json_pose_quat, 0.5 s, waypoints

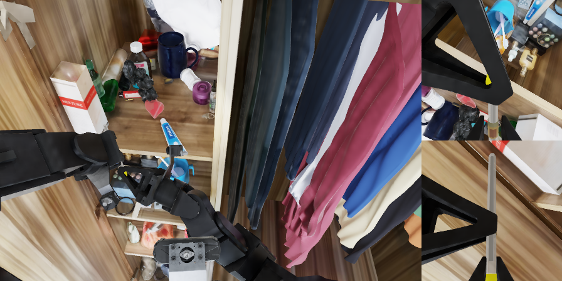R 323 140 444, 45 88 14, 64 -21 -74, 7. L 345 155 469, 59 -24 -77, -16 90 -40, 13. Camera -70 -10 983, 66 -6 -75, -6 -100 3
{"right": {"position": [0.323, 0.140, 0.444], "rotation": [0.624, -0.651, -0.081, -0.425], "gripper": 0.007}, "left": {"position": [0.345, 0.155, 0.469], "rotation": [0.290, -0.140, 0.931, -0.171], "gripper": 0.013}}

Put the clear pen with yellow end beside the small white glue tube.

{"right": {"position": [0.323, 0.131, 0.418], "rotation": [0.621, -0.650, -0.082, -0.430], "gripper": 0.000}, "left": {"position": [0.346, 0.155, 0.469], "rotation": [0.291, -0.140, 0.931, -0.172], "gripper": 0.026}}
